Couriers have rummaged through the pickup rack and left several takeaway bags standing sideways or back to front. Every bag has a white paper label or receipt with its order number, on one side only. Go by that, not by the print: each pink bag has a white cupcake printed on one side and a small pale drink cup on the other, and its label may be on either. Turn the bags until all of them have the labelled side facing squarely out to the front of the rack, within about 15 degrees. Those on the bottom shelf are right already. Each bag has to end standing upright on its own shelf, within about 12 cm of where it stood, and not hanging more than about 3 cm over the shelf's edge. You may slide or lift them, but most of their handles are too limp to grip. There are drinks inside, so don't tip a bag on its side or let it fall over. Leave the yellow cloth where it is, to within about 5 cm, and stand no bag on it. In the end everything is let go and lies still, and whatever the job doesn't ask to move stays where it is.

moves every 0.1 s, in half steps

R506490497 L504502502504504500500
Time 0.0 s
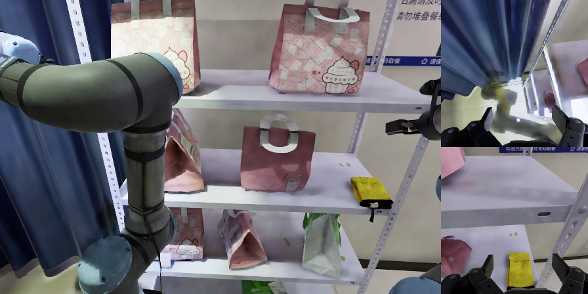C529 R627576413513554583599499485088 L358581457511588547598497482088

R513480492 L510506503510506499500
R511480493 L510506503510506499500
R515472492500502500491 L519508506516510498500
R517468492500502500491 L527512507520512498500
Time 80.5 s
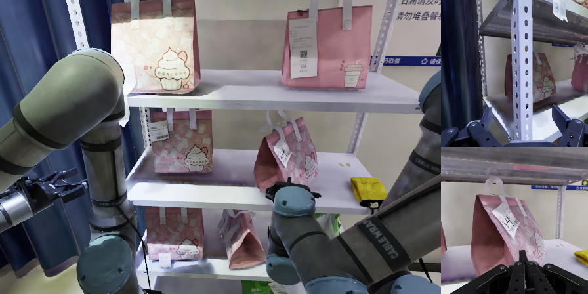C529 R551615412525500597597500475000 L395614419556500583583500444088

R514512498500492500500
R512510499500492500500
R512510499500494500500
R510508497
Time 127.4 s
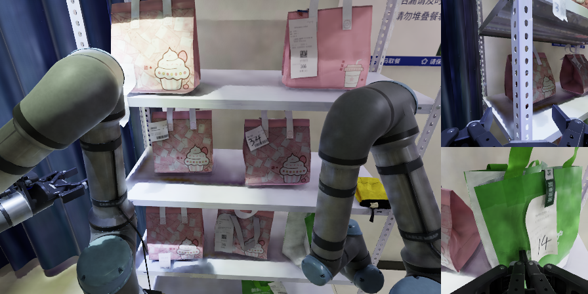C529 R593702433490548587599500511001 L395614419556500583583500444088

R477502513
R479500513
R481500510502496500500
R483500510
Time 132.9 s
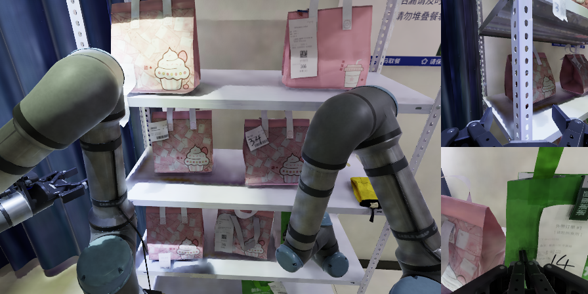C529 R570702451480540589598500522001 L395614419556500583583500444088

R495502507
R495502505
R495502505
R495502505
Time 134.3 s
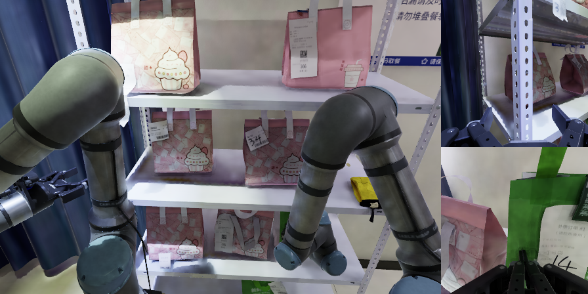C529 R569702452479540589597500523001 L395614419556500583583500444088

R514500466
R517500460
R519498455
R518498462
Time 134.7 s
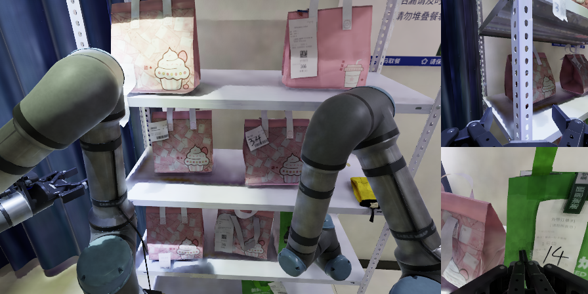C529 R571702448479540589597500523001 L395614419556500583583500444088

R522498465498500500524
R529498470498500500524
R533498472496500500524
R537498473496500500524
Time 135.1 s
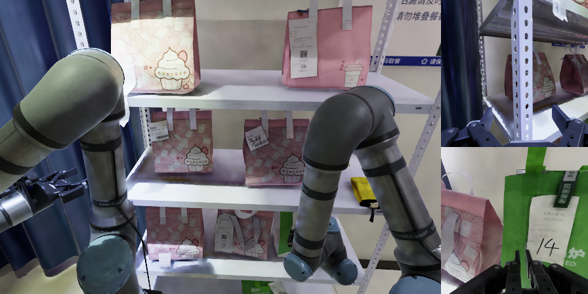C529 R574702444479541589597500523019 L395614419556500583583500444088

R541498473496500500513
R543498473
R543498473496500498500
R543498473
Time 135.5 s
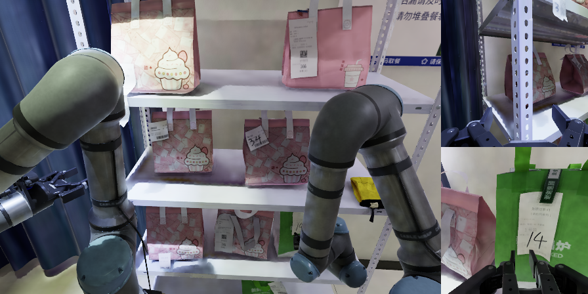C529 R579702441479543588597500523025 L395614419556500583583500444088

R536498478
R536498478496500498522
R536498478496500498522
R537500475496502498522
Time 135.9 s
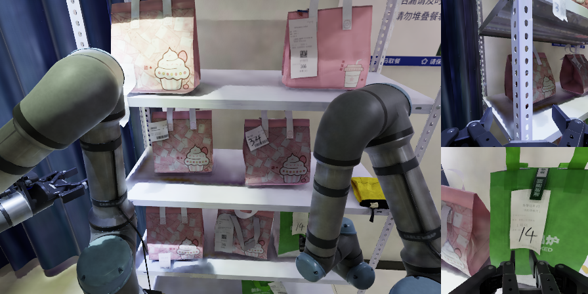C529 R582702438479544587597500523025 L395614419556500583583500444088

R539500473496502498522
R541500473496502500510
R541498473
R543498473496500500500
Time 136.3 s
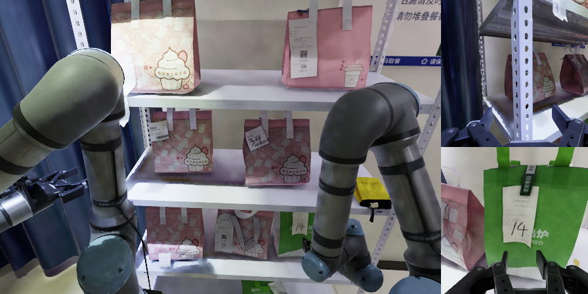C529 R588702435480546587597500522047 L395614419556500583583500444088

R543498473
R535498476
R535498476496500498522
R535498476496502498522
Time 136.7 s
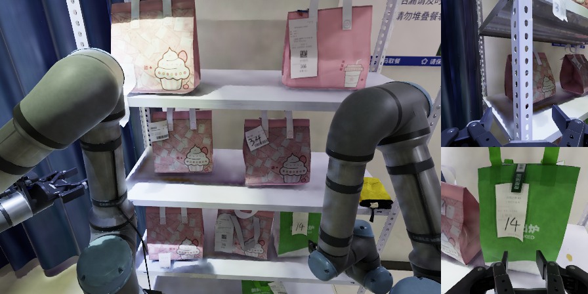C529 R592702432480547586597500522046 L395614419556500583583500444088

R537500473496502498522
R539500471496502498522
R539500469496502498511
R541500469
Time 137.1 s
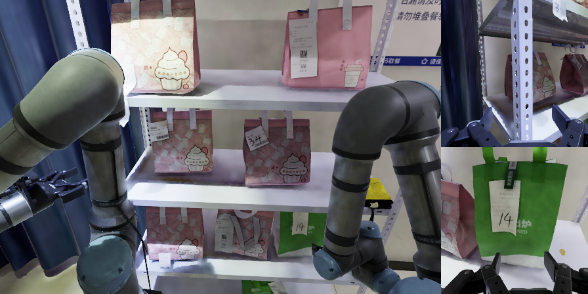C529 R597703429481549585598500522068 L395614419556500583583500444088

R539498469
R539498471496502500500
R533498474
R531498476496502500520
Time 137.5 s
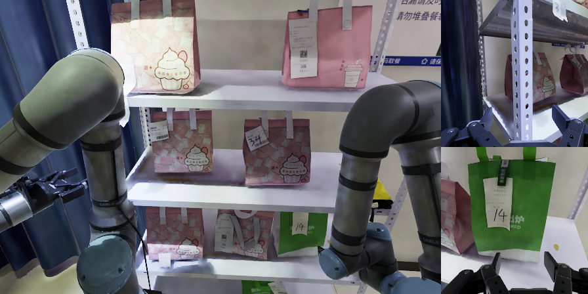C529 R601702425482550585598500521068 L395614419556500583583500444088

R529500476496502498520
R528500479498502498520
R526500479498502498520
R522500481498502500509
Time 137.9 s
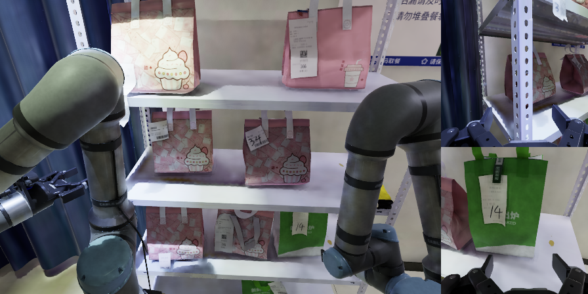C529 R605703423483551584598500520088 L395614419556500583583500444088

R520498483
R518498486
R516498486
R514498486
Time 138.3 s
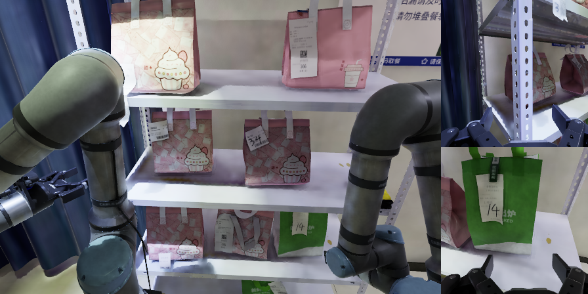C529 R607703421483551584598501520088 L395614419556500583583500444088

R513498488498500498500
R513498488
R511500491
R511500491
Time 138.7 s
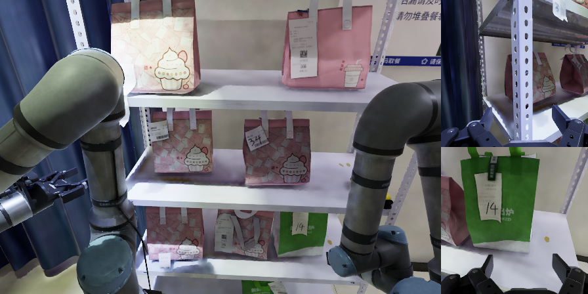C529 R608703420483552584598500520088 L395614419556500583583500444088

R509500493
R509500493
R507498493
R507498493
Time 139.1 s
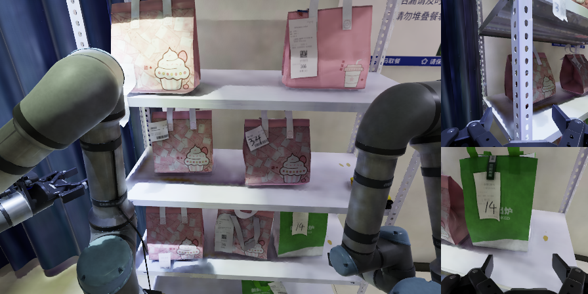C529 R610703419483552584598500520088 L395614419556500583583500444088

R507498493
R507498493
R507500493498502500500
R507500493
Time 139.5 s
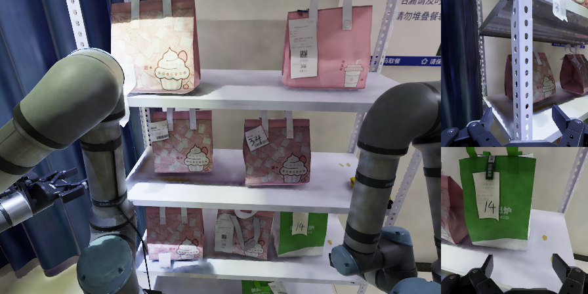C529 R610702418483552584598500520088 L395614419556500583583500444088

R507500493
R507500493
R507500493
R505498495
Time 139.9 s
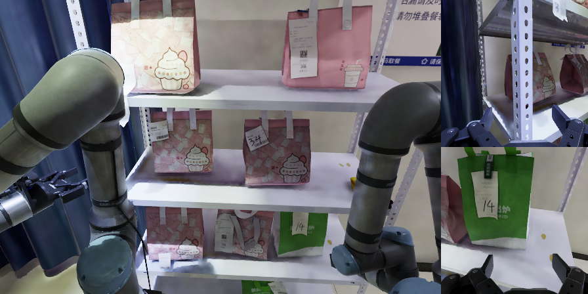C529 R611703418484553583598500519088 L395614419556500583583500444088

R503498496
hold
hold
hold
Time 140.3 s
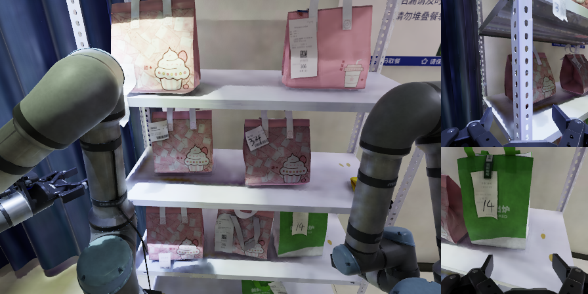C529 R611702417484553583598500519088 L395614419556500583583500444088

hold
hold
hold
hold
